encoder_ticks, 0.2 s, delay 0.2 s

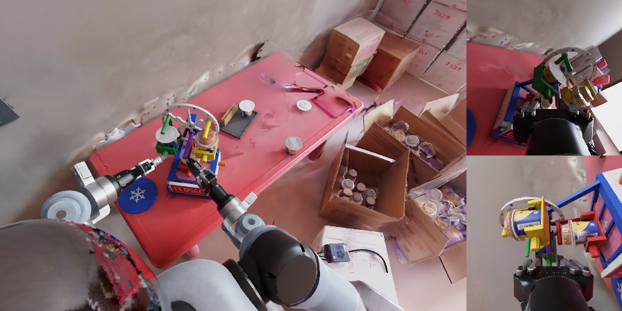R joints -101 65 31 127 119 3 -21, 408 -240 198, 97 12 20, 17 19 -97, 29. L joints -2 -54 39 -112 -123 22 -27, 455 -171 221, 30 -87 -40, -49 -50 71, 32. Camera -22 -100 883, 44 -33 -83, -59 -81 0
895,2792,2406,3492,3399,2082,1814,29,2029,1431,2489,778,645,2299,1737,32

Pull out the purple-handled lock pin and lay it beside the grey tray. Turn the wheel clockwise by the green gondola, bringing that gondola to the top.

915,2788,2407,3487,3405,2084,1829,30,2023,1414,2495,798,649,2296,1739,32
